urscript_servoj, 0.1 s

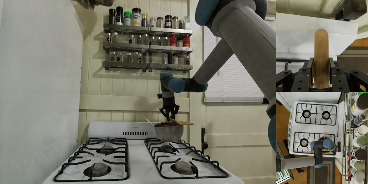R joints -191 -59 90 -139 -104 0, 722 -60 138, 24 -29 -93, -26 -94 22, 20. Camera -52 502 229, 92 -39 8, -39 -92 2
servoj([-3.3301, -1.0355, 1.5753, -2.4174, -1.8073, 0.0050])
rq_move(195)

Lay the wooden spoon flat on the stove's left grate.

servoj([-3.3302, -1.0505, 1.5619, -2.3890, -1.8073, 0.0049])
rq_move(254)
